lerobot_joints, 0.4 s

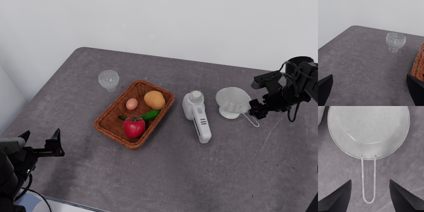R joints -6 112 92 -49 -16 -36, 454 -312 117, 35 21 -91, 53 -85 0, 47. L joints 3 0 1 -11 -6 -8, 237 328 143, 97 15 -21, 17 -98 9, 88. Camera -24 -58 631, 65 11 -75, 17 -99 0
{"right_j1.pos": -5.8, "right_j2.pos": 111.9, "right_j3.pos": 92.1, "right_j4.pos": -49.3, "right_j5.pos": -15.8, "right_j6.pos": -36.3, "right_grip.pos": 54, "left_j1.pos": 3.5, "left_j2.pos": -0.2, "left_j3.pos": 0.9, "left_j4.pos": -10.7, "left_j5.pos": -6.2, "left_j6.pos": -7.6, "left_grip.pos": 100}

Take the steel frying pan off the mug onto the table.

{"right_j1.pos": -3.7, "right_j2.pos": 116.3, "right_j3.pos": 89.3, "right_j4.pos": -41.3, "right_j5.pos": -14.8, "right_j6.pos": -34.7, "right_grip.pos": 52, "left_j1.pos": 2.6, "left_j2.pos": 0.5, "left_j3.pos": 1.7, "left_j4.pos": -11.3, "left_j5.pos": -6.1, "left_j6.pos": -8.4, "left_grip.pos": 55}
